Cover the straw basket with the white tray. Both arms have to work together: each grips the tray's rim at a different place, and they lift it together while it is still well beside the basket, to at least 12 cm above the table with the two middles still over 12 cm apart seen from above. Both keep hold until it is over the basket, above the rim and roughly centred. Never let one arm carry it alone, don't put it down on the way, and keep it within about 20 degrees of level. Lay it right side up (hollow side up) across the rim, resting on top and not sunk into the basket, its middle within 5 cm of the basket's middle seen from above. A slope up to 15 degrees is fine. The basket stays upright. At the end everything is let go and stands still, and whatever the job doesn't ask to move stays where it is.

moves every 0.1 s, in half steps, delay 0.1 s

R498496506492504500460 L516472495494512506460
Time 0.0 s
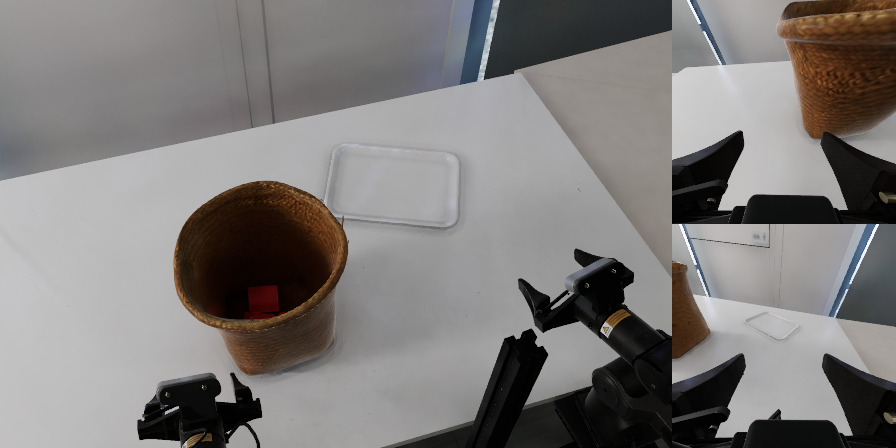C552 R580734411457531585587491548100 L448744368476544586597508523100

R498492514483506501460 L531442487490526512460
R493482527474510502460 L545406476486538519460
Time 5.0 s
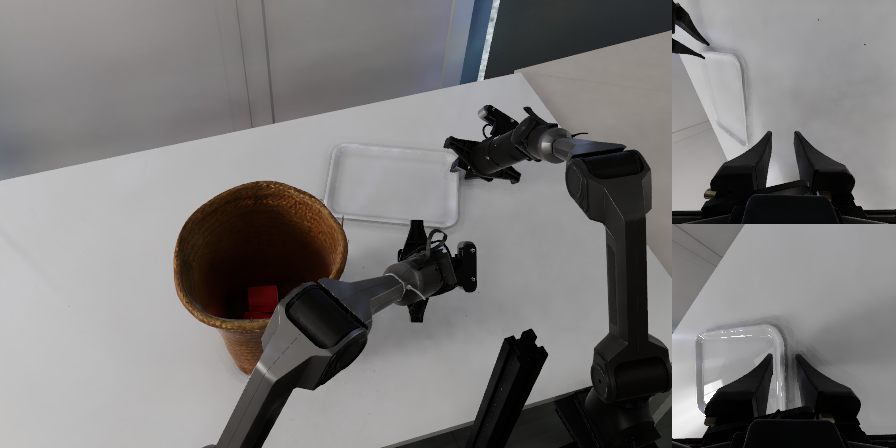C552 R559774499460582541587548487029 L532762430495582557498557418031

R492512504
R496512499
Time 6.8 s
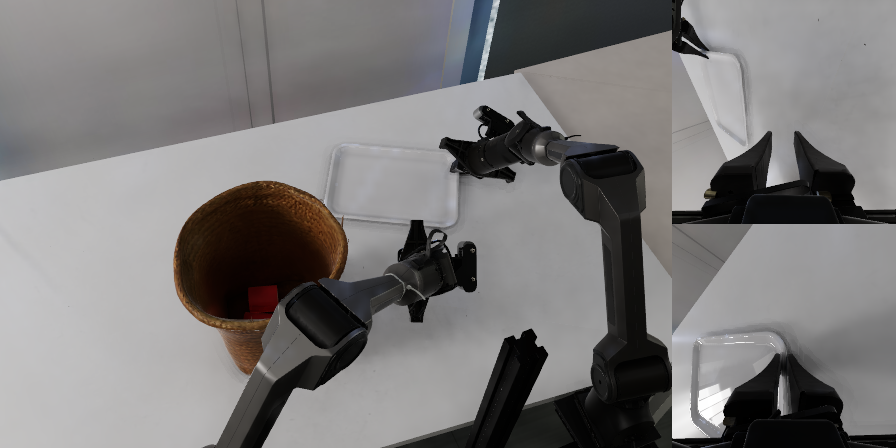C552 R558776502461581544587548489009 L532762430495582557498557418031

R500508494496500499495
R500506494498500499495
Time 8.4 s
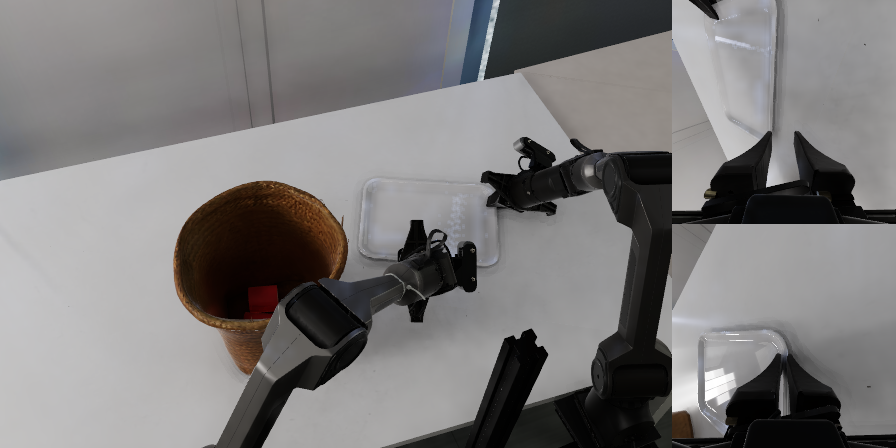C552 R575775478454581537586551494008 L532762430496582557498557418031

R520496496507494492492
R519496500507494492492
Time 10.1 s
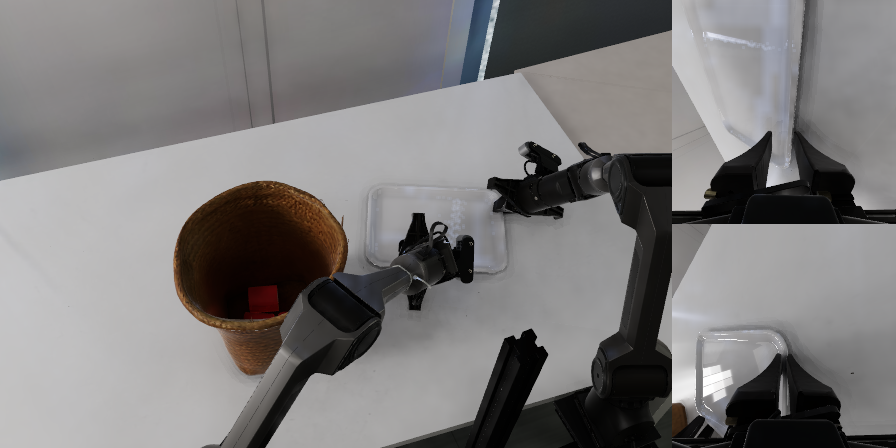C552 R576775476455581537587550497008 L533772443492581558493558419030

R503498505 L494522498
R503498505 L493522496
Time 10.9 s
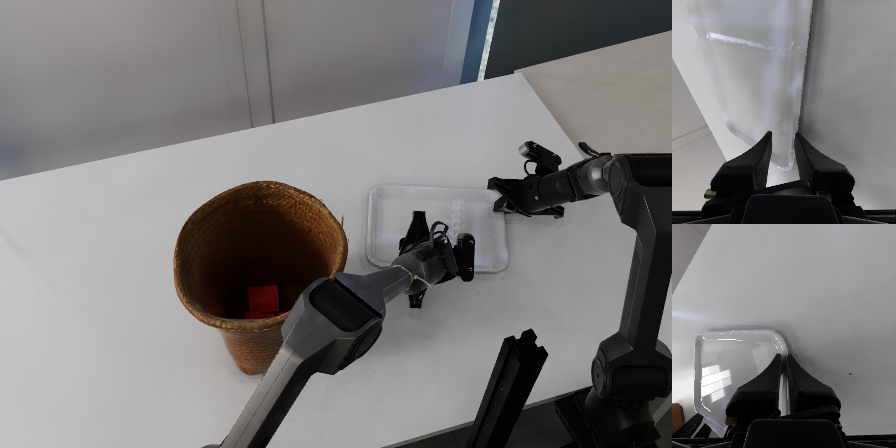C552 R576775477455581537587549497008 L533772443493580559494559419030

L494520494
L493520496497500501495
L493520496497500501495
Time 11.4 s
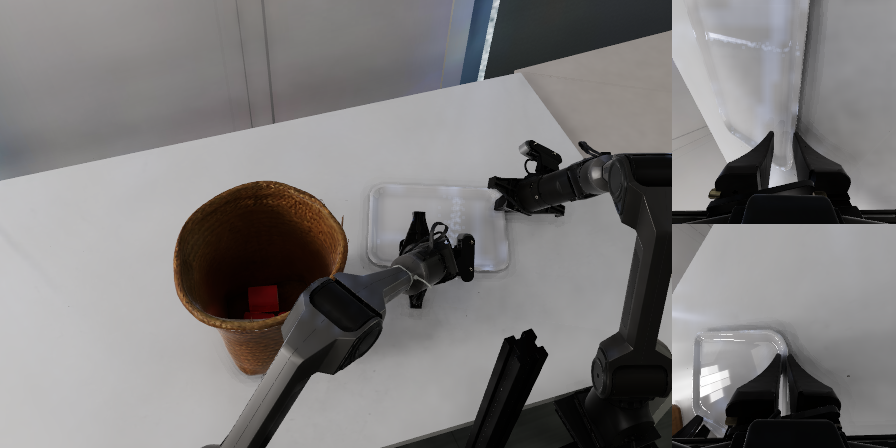C552 R577775477456581538588548498009 L534773443493580559494559419024

R497500497 L491516495497500503494
R497500497 L491514495497500503494
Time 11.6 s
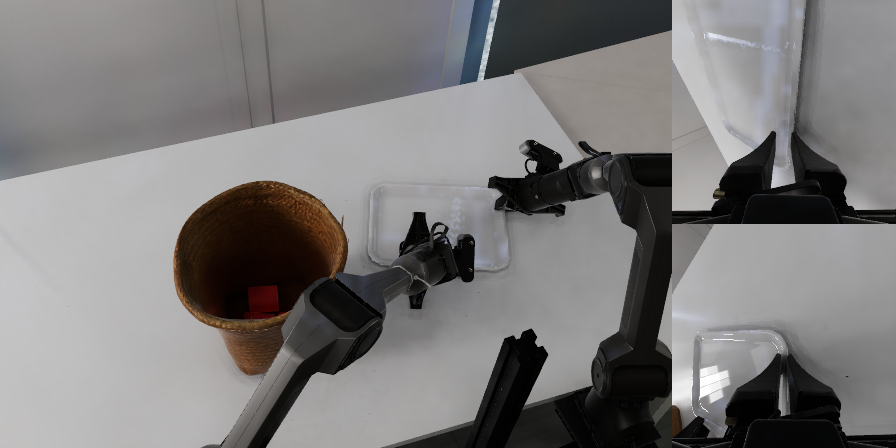C552 R577775477456581538588548498009 L534773443493581559494558419020

R495500496 L490514497497500503494
R495500496 L490512497497500501494
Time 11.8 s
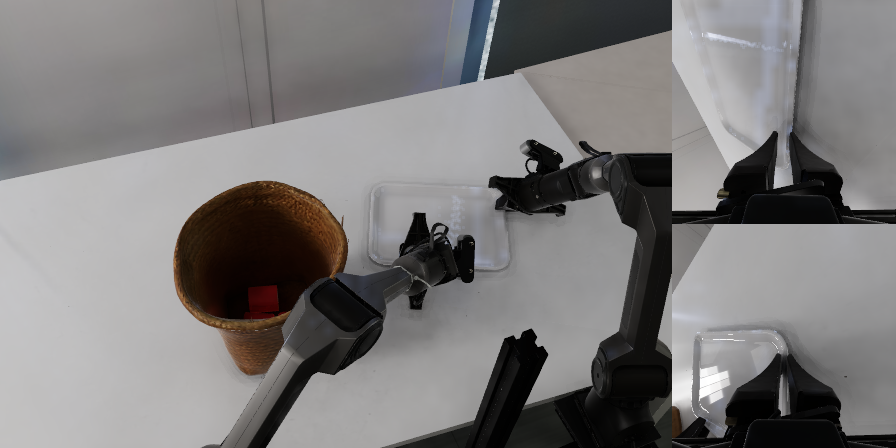C552 R577775478457581539588548497009 L534773443493581559494558419015

R494500494 L492510498497500501495
R494500494 L492510498497500501495
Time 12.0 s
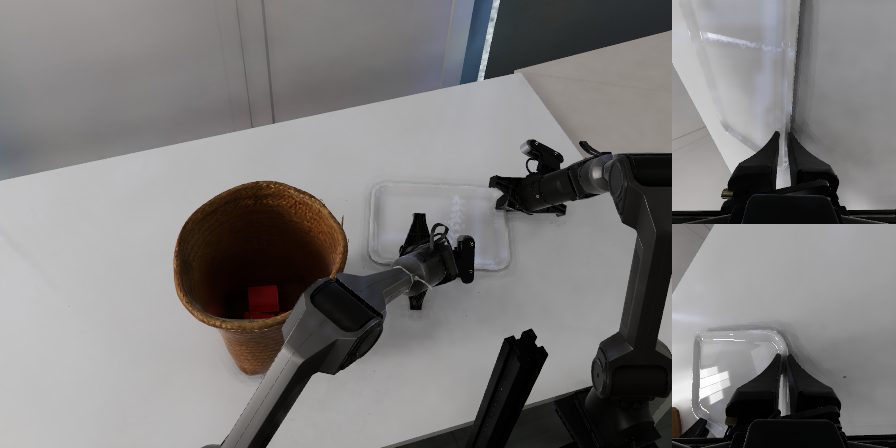C552 R578775478457581539588548497009 L534774443493581558494558419011

R494500494 L492508500497498501495
R491500495 L492506500497498501495
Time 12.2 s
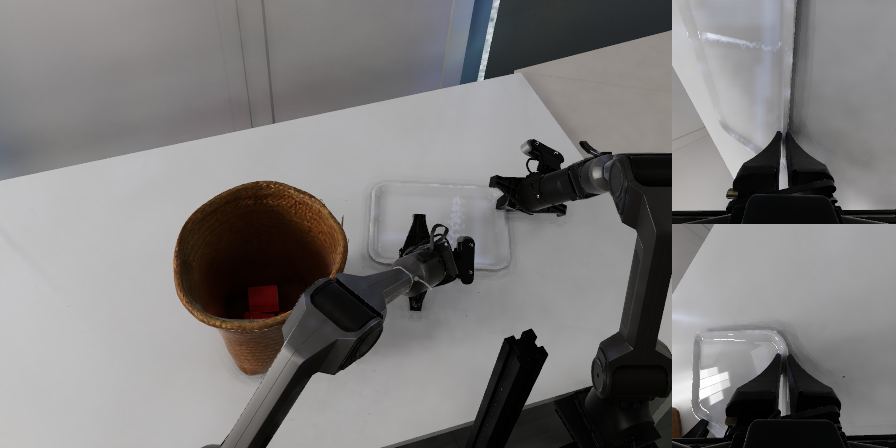C552 R578775478457582539588548497009 L534774443493581558494558419008

R493500496 L492506500499498502495
R493500496 L492506500499500502495
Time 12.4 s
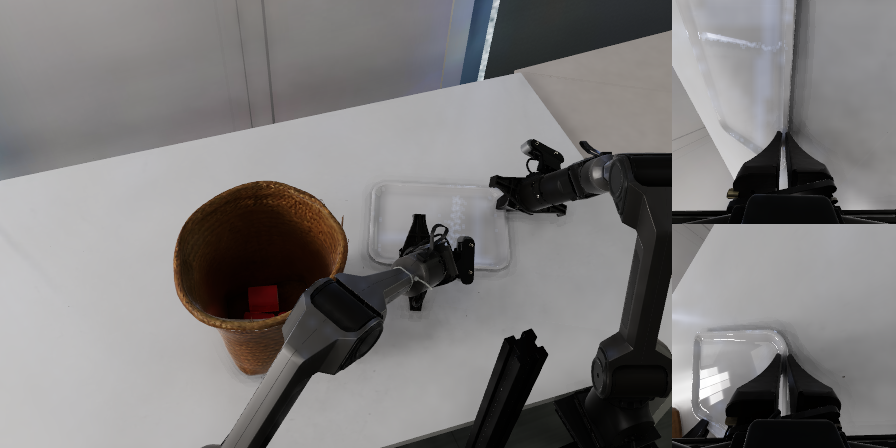C552 R578775478457582539588548497009 L534774443493581558494558419008

R495500496 L492506500497498501507
R495500496 L492506500
R497500497 L492506500
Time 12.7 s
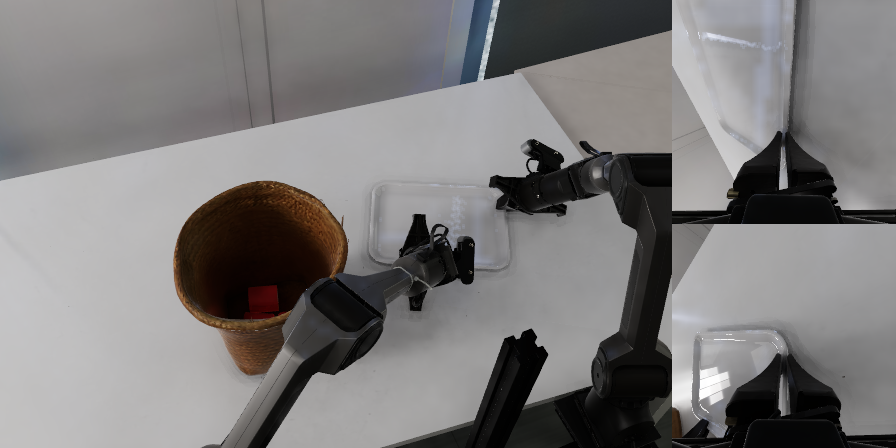C552 R578775478457582539588548497009 L534774443493581558494558419008

R494474498 L490478499499500502490
R490448497 L488448498
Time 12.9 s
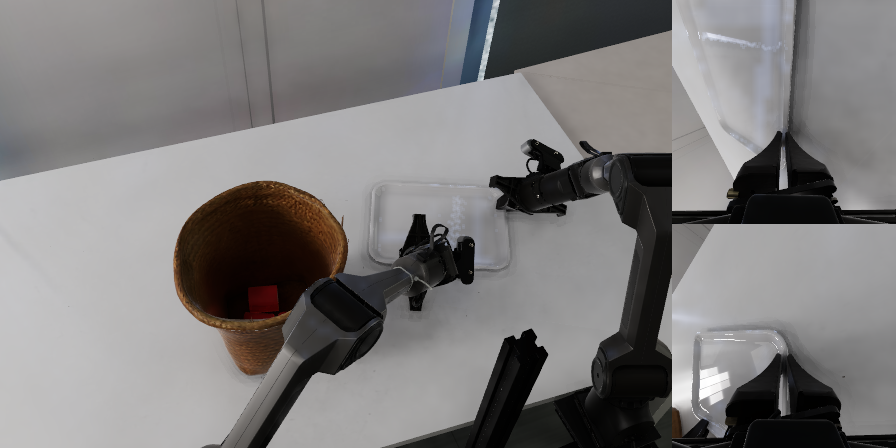C552 R578775478457582539588548496009 L534774443493581558494558419008

R483414495503502503492 L482416496501500504494
R472386495506502506492 L471386497505502506494
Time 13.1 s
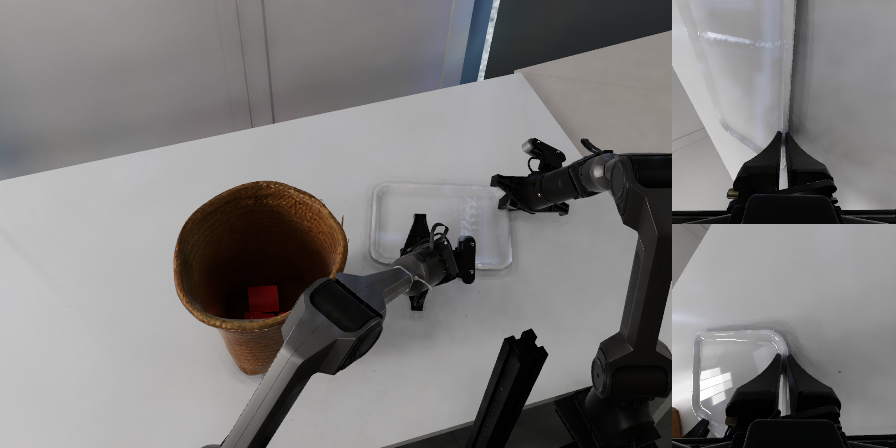C552 R579772477459583538589546495009 L534771442494582558495557418008

R464358495509502511492 L460356500508504509494
R461344492509504511492 L458340499507506511494
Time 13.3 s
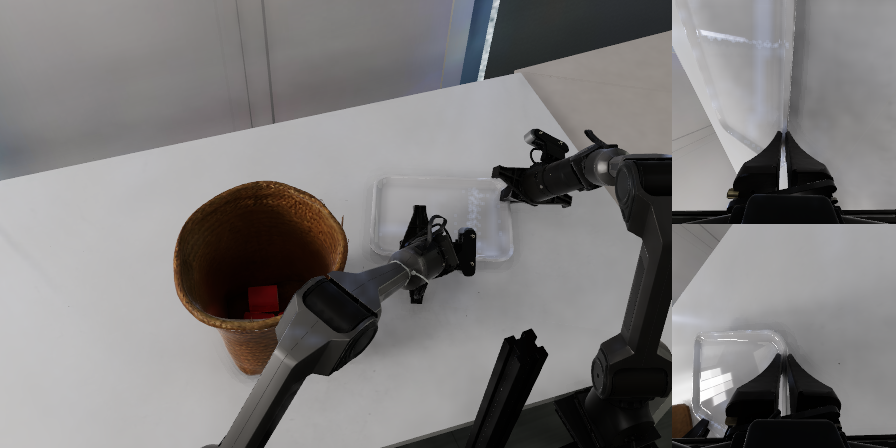C552 R577762476459582540588547496009 L532762442494580559493559419008

R462338488509506511492 L456332499507508511494
R464334482507508511492 L457328497508510509494
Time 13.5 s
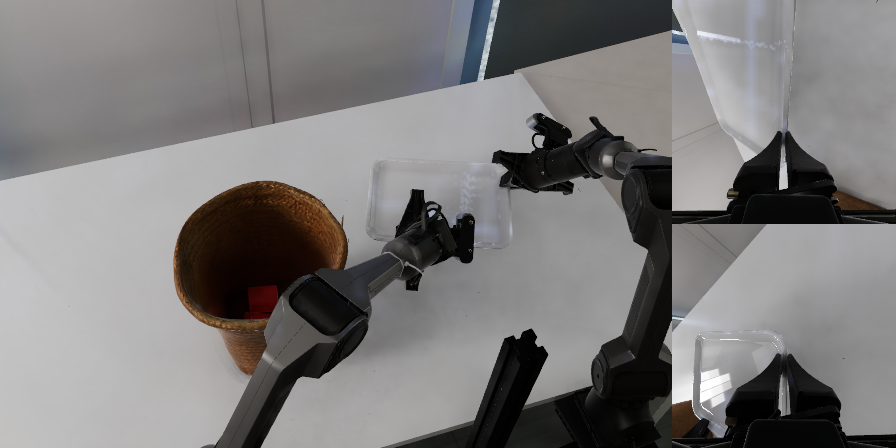C552 R575751476458580543587548495009 L530751443494579560491560420008

R462334480506510508492 L458328495506512508494
R464334476504510508492 L458328493505512506494
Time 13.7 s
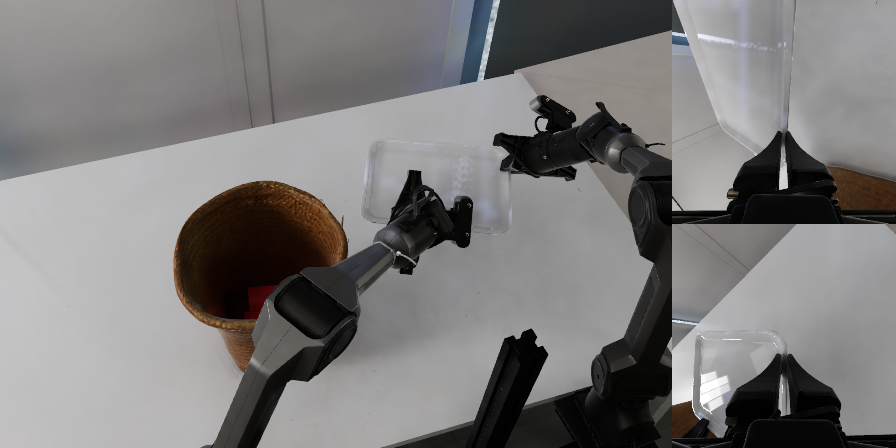C552 R573739475459579545587549494009 L527739443494578562488561422008

R458336468502510507492 L454330486503512505494
R454340460500510506492 L450332478503512503494
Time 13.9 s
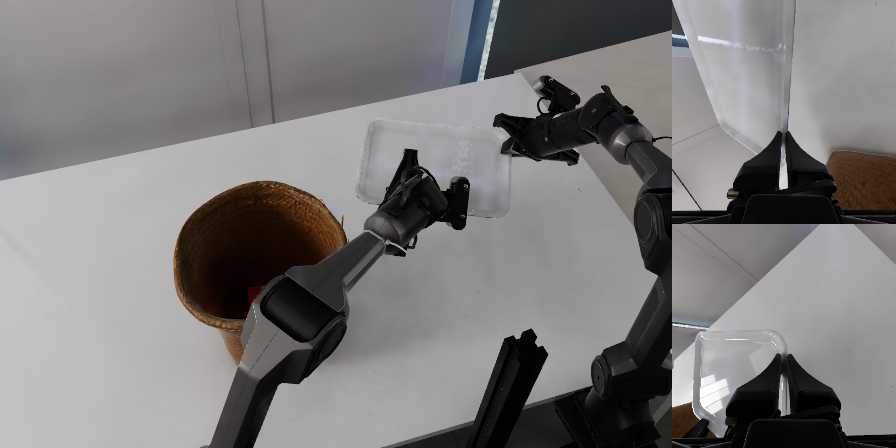C552 R571727474460578547587549492009 L524727443495578562486561422008

R431356445500506506492 L434350456503510503494
R415372431500504506492 L419366439503508503494
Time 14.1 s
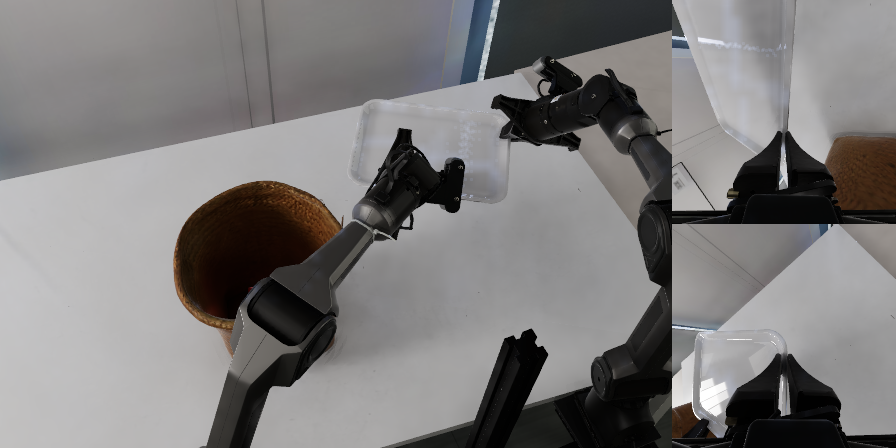C552 R568716471461579548586549490009 L520716441496578562485561422008

R396400417501500504492 L406396418503504503494
R387422408 L400420405504502501494
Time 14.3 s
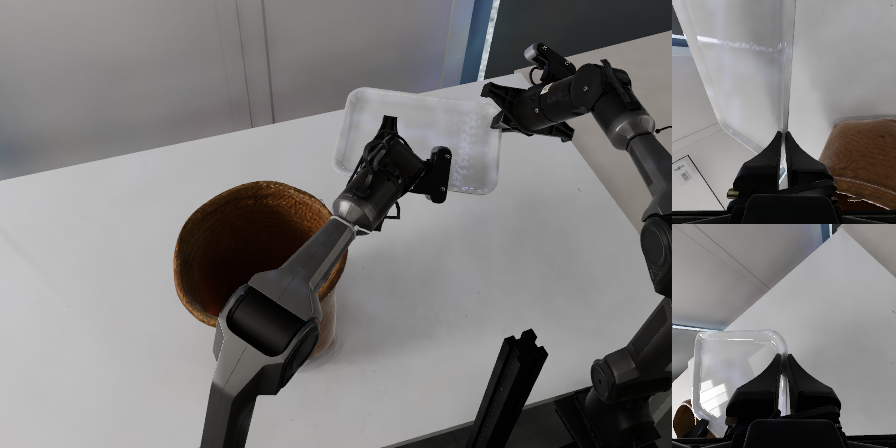C552 R560708465461579548586549490009 L512708436496579562484561422008

R381442404501496504492 L395442400506500500494
R381452404503496503492 L396452398509500499494
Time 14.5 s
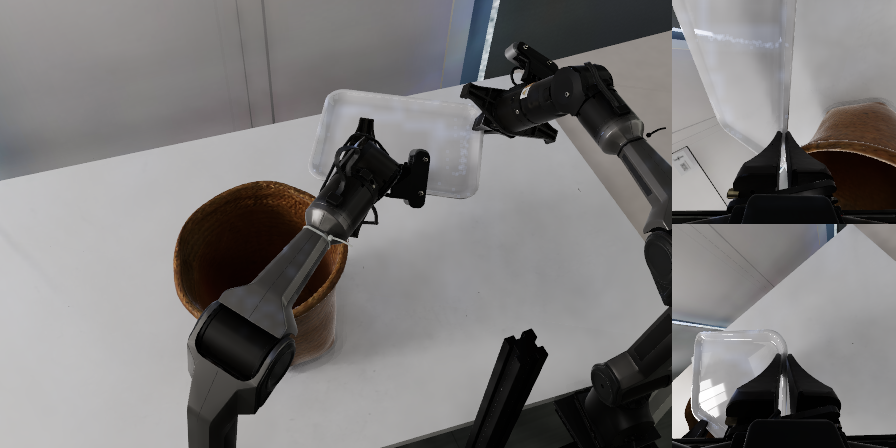C552 R550704458461579547587548491009 L502704427494579561486560421008

R383460404505496504492 L397460400509502499494
R385464405505496504492 L397464402511502497494
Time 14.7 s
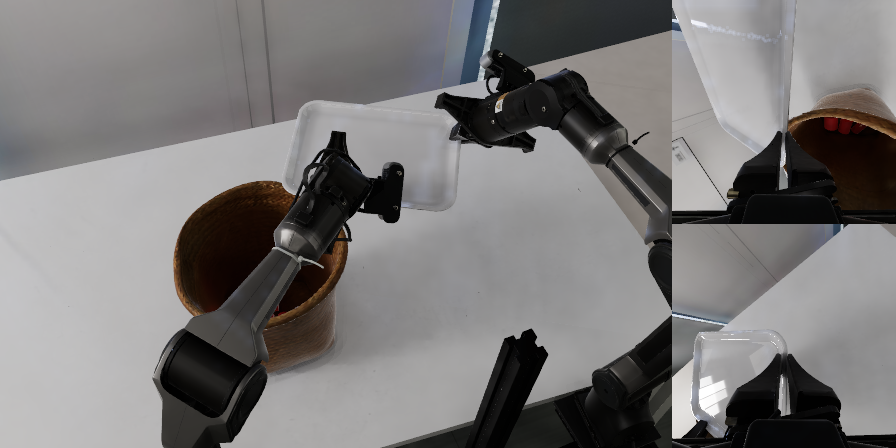C552 R540702450461579548588548493009 L493703419494579561488560421008

R387470406505496504492 L398472403511502497494
R387476406504496501492 L398478403511502497494
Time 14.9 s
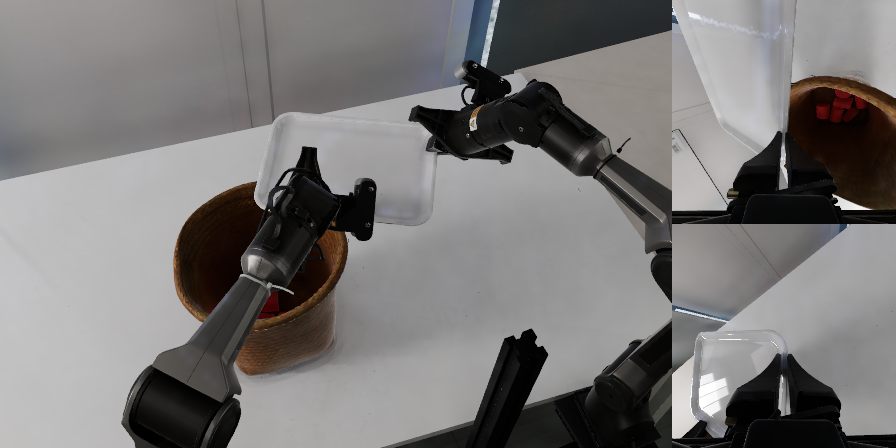C552 R530701443460578549588547496009 L484702411494578562490561422008

R390488411 L401484408511502499494
R395496414502498501492 L404490411511504499494
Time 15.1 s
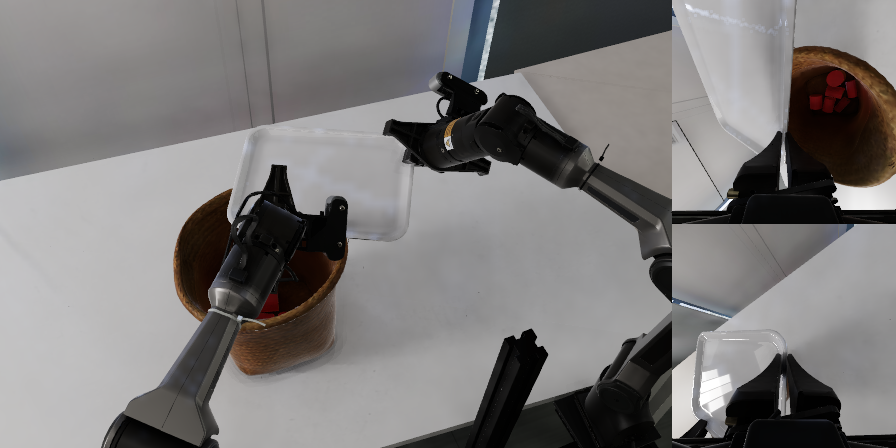C552 R521700436460577549588547498009 L475702403494578563492562422008

R409504423 L418498422511504499494
R419510430 L429502432510504501494
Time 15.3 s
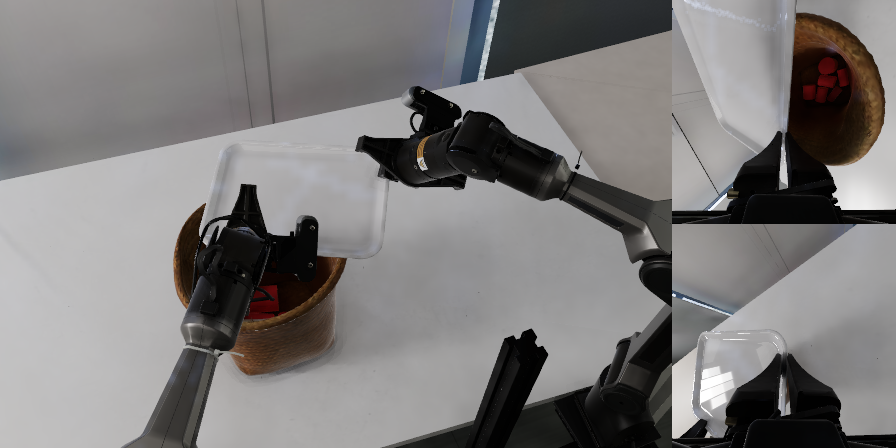C552 R512700429460577550588547500009 L466704396494578563493563422008

R438518445 L445504447512506502494
R447522454497502501492 L455508456511506504494
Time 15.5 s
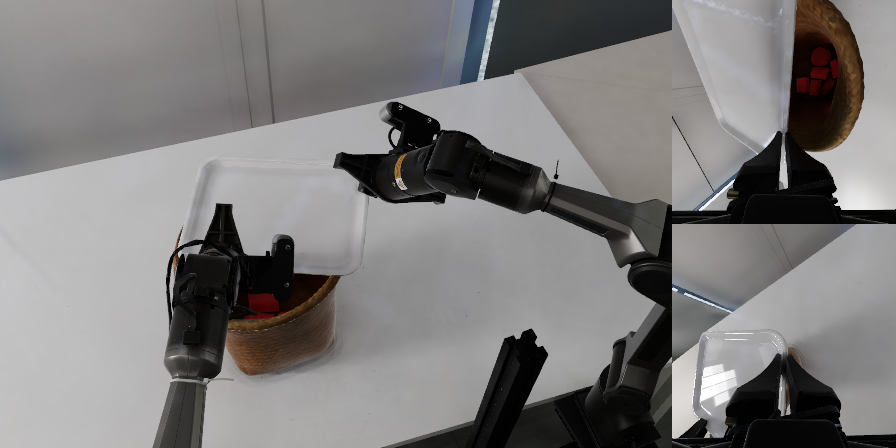C552 R506702424460576550589546501009 L460706391495577563494563422008

R470514469 L475498473511506504494
R486504485 L493484489511506504494
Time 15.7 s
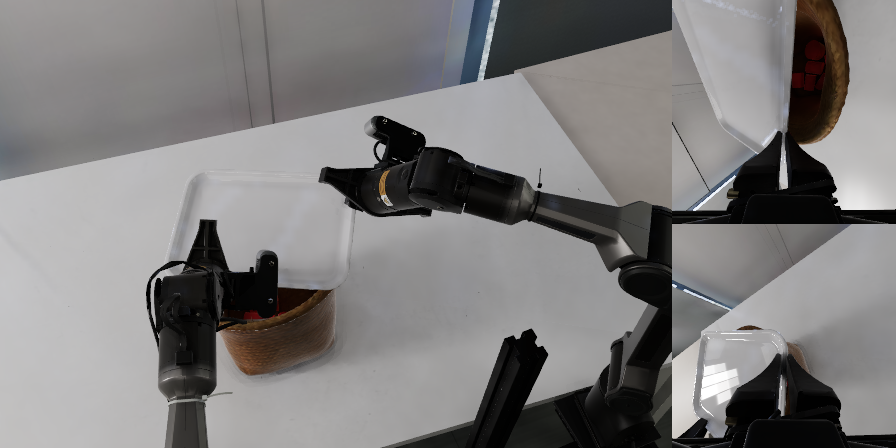C552 R503705421460577550589545501009 L457709388495578563495563422008

R496496492 L501474498511506506494
R499494496 L502474501513506506494
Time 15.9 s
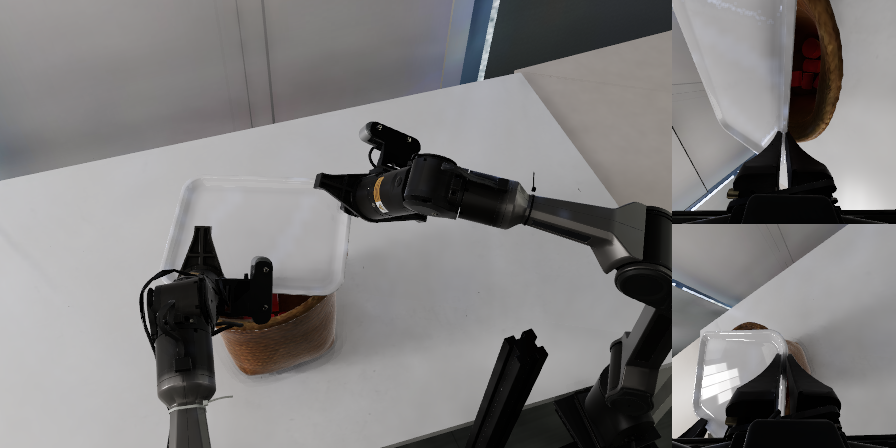C552 R502705421460577550589546501009 L457709388495578563495563422008

R499494496 L502474501513506506494
R499494496 L502474501511506506494
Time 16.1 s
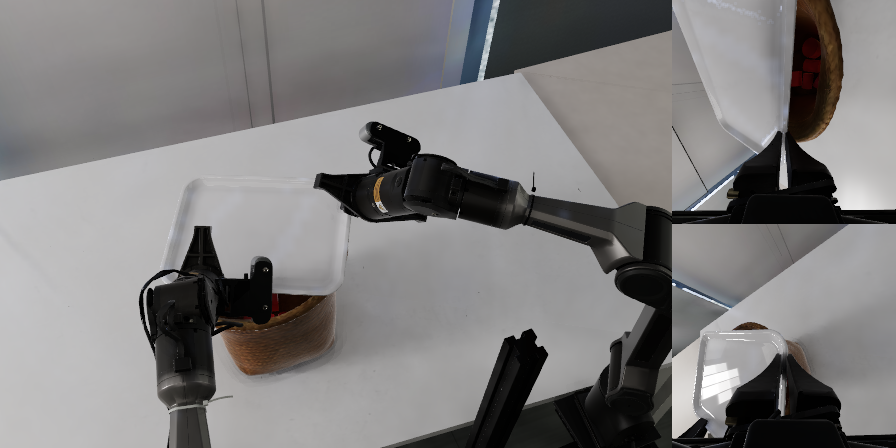C552 R502705421460577550589546501009 L457709388495577564495563423008

R501496496 L504476501509506505494
L506482502507506504494
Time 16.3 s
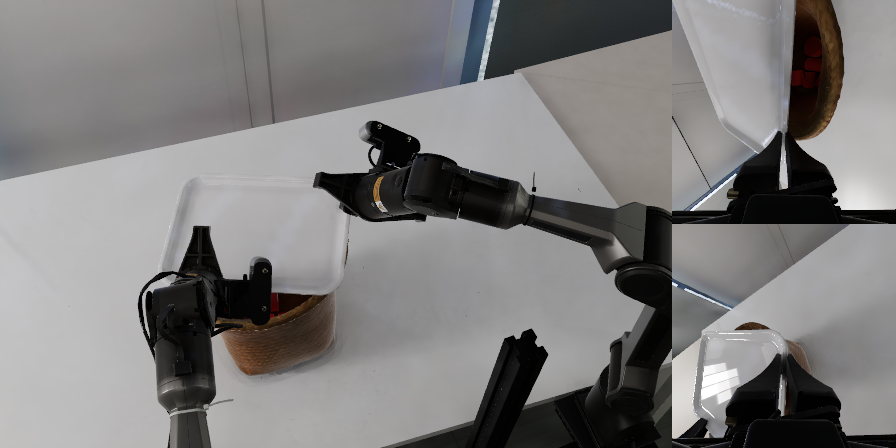C552 R502704421460576550589546501009 L456708387495576565494564424007

L504484501505504504494
L504488501503504503494
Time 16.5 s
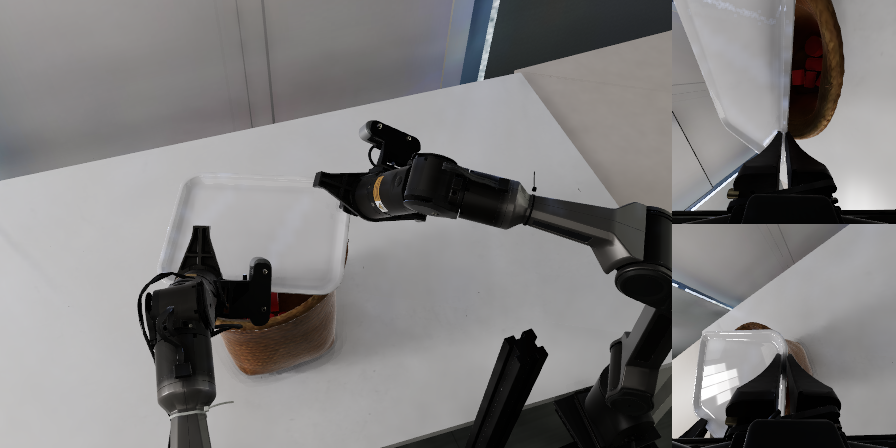C552 R502704421460576550589546501009 L456707387495575565494565424007

L504490501
L504492501
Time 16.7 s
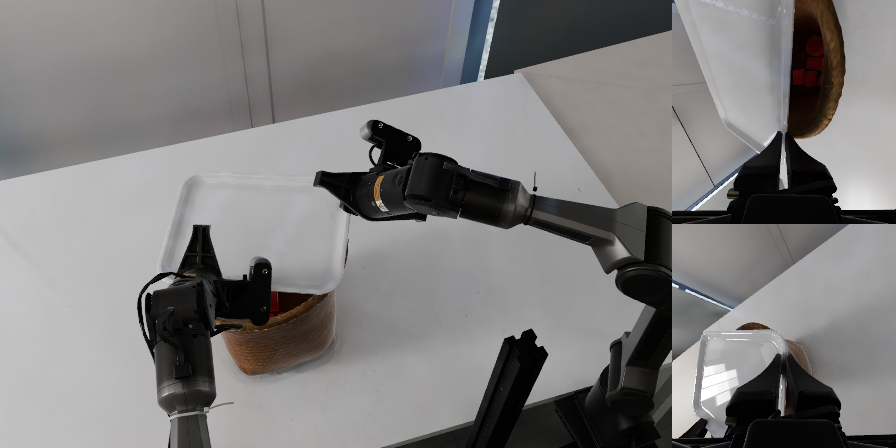C552 R502703421459576550588547500009 L456707388494575566493566425007

R500504500 L504496501
R500504500 L504498499
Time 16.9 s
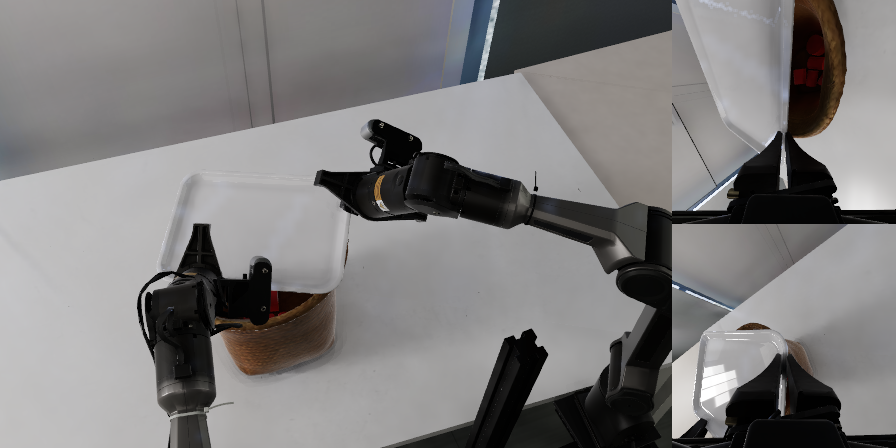C552 R502703420459576550588547500009 L456706388494575566492566425007

R498504499
R498504499
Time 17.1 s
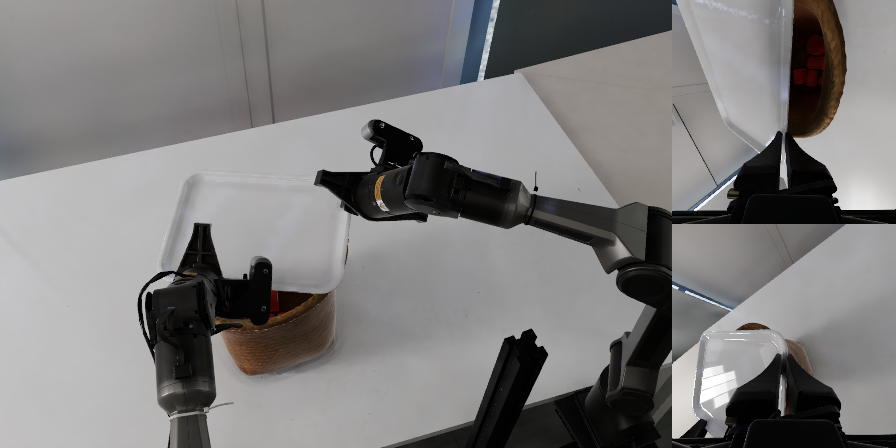C552 R502704420460577550588547499009 L456706388494575566492566425007

R498504499
R497504501
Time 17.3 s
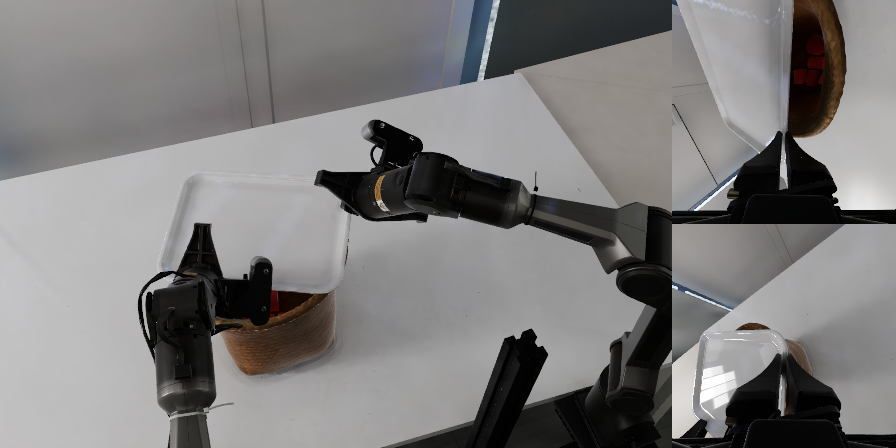C552 R502704420460577550588547499009 L457706388494575566492566425007

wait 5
R500514500 L501514498
R504526501 L501530498
R504538501 L501540498
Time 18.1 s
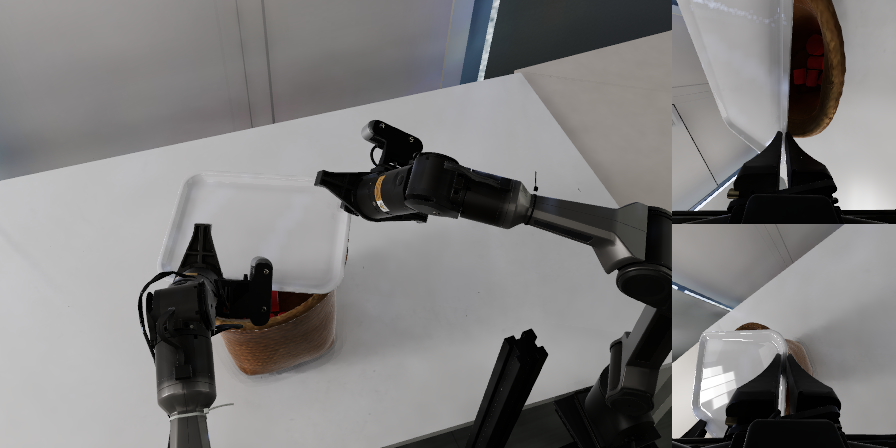C552 R502705420459577550588547499009 L457708387494575566492566425007

R504542501 L500544500
R503530503 L499536502
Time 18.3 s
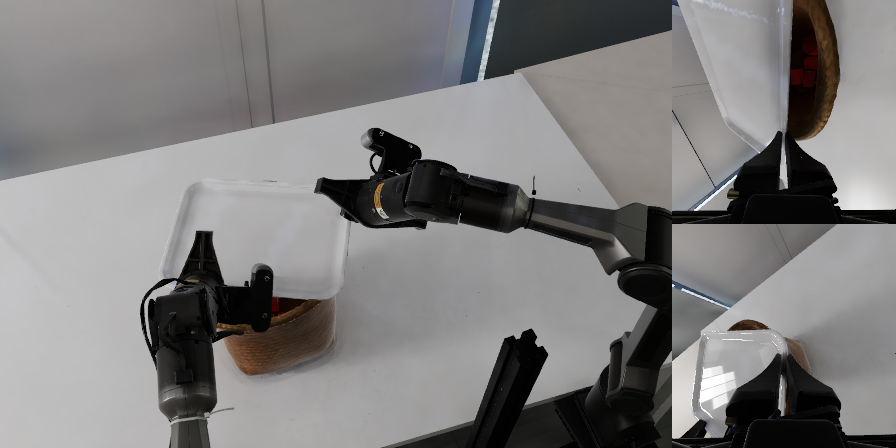C552 R502709420460577549588547499009 L457711387494576565492565424007

R503520503 L501528504
R505508506 L500514506
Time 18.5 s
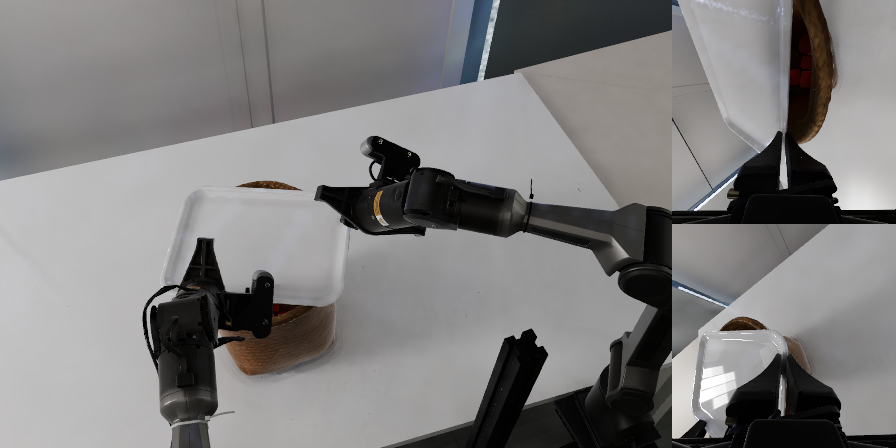C552 R502712420460578548588547499009 L457714386494576565492565424007

R505502506 L500508506
R505498504 L499506504
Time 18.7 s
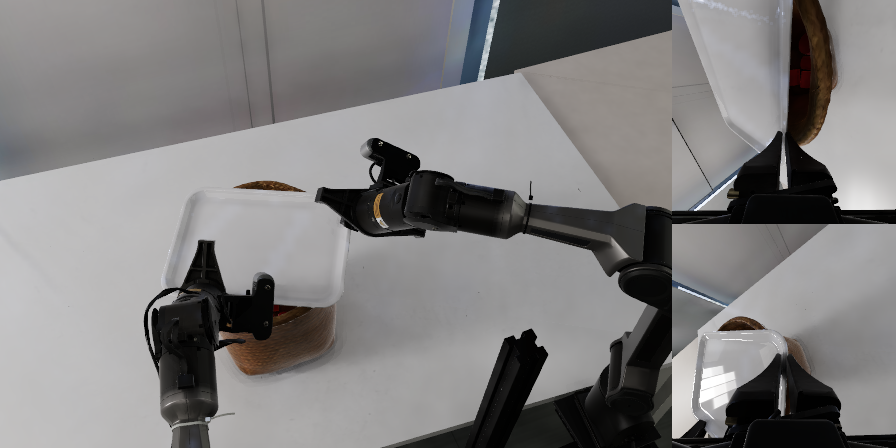C552 R502712420459577549588547499009 L457714387494575566492565424007

R505498504 L499504504
R505498504 L501504504
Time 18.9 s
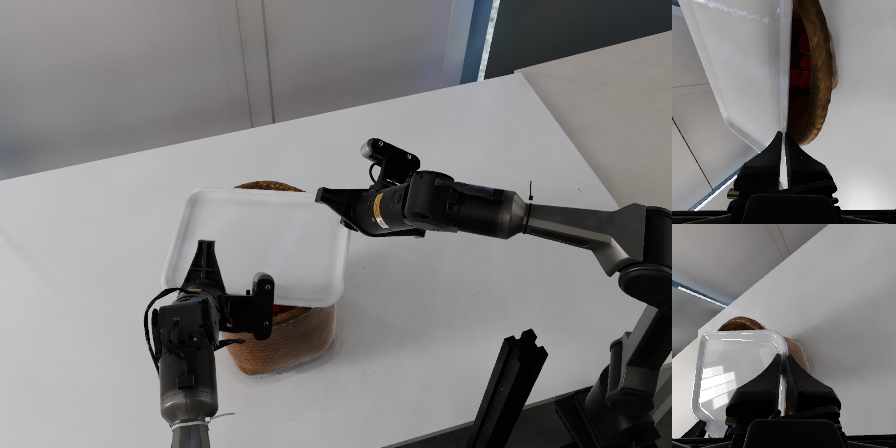C552 R502712420459577549588547499009 L457714387494575566492565425007

R507498504 L499504504
R505498504 L499504502
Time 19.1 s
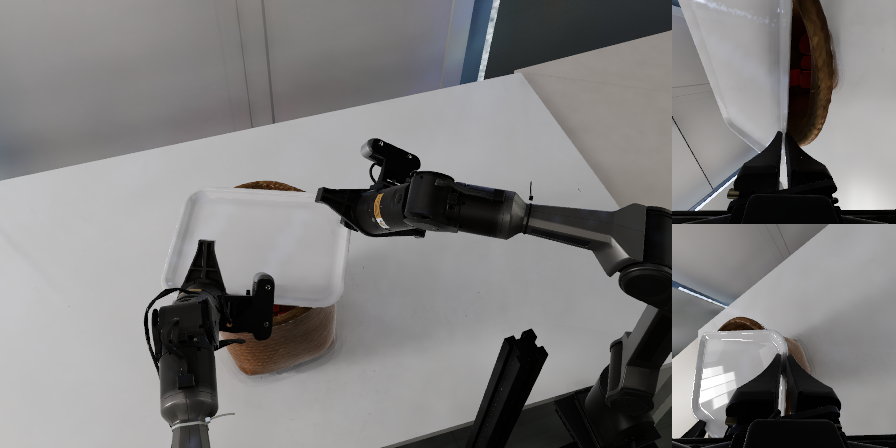C552 R503712420459577549588547499009 L457714387494575566491566425007

R503498503
R501498503
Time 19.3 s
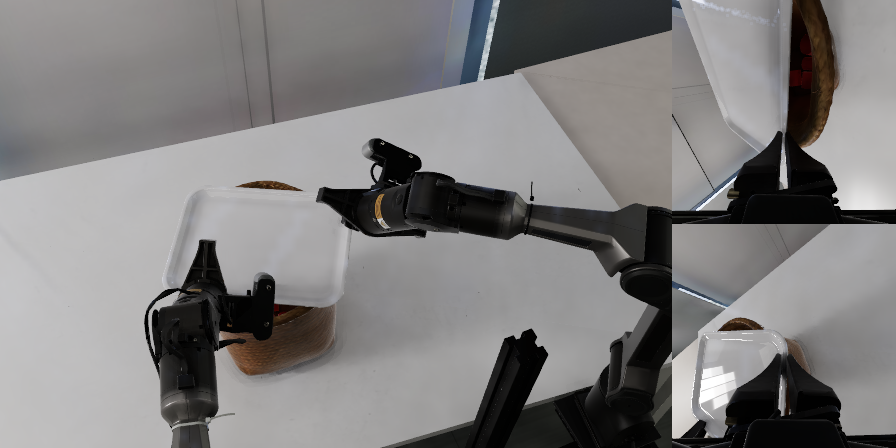C552 R503712420460577550588547499009 L457714387495575566491566425007

hold
hold
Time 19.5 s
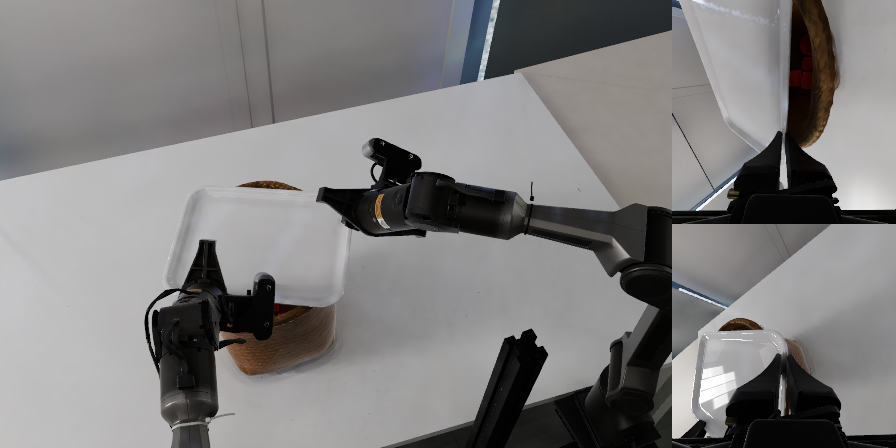C552 R503712420460577550588547499009 L457714387495574567491566425007

R502498501502500501518 L498500499500500500520
R502498501502500501518 L498500499500500500520
R500494500499502504513 L498500499501496498514
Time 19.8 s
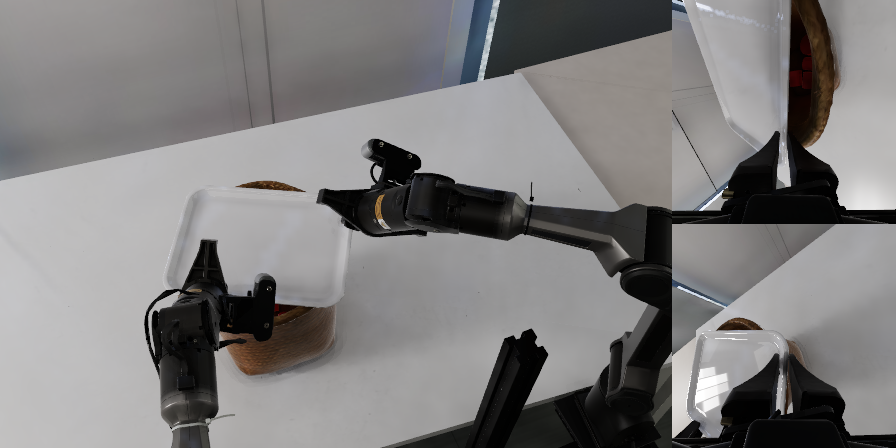C552 R504713421461577551590543503025 L458713387495573568487567427025

R495488496493506508500 L494504498497492495500
R501478490494506511500 L495494488497492495500
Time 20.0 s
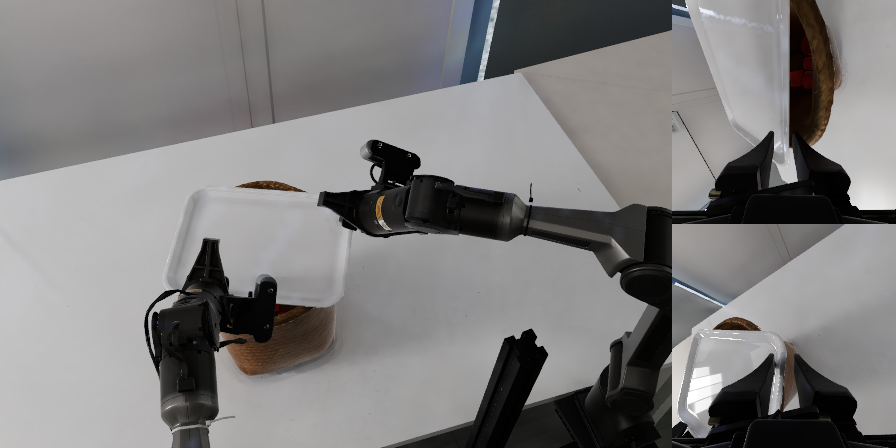C552 R504713421461577551590543504026 L458713388496573568487567427026

R509468484494504513500 L495484477499492497500
R525448474495502515500 L496468459499492497500
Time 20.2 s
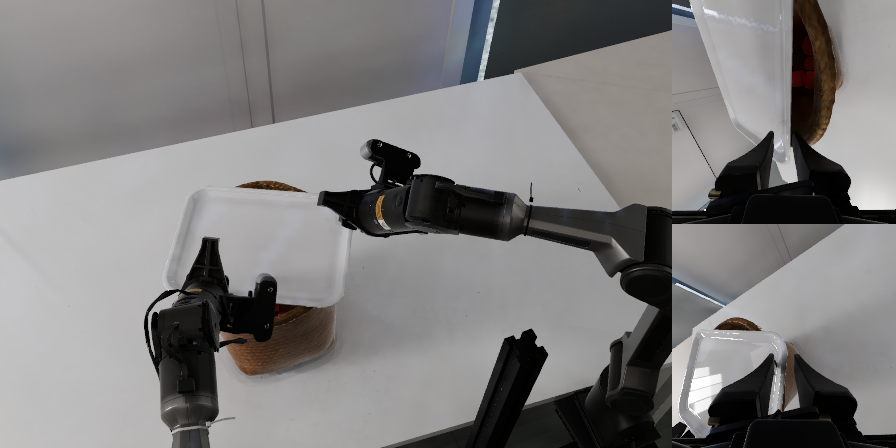C552 R504712421460576551590544504026 L458711387496572570487569429026

R538434466495502515500 L495460444498490499500
R544432461496500513500 L495456437496490499500
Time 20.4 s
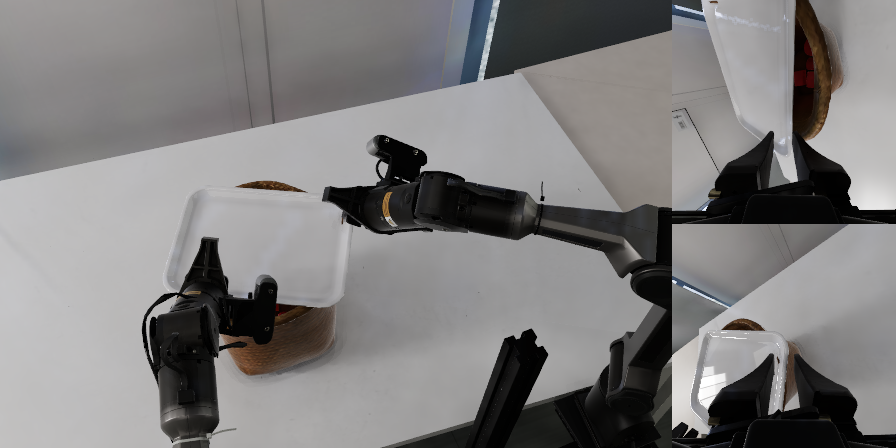C552 R506706419457574551588547505026 L458707383495570571487570430026

R546434460496500513500 L495456436496490499500
R532458470495500509500 L492476453494490498500
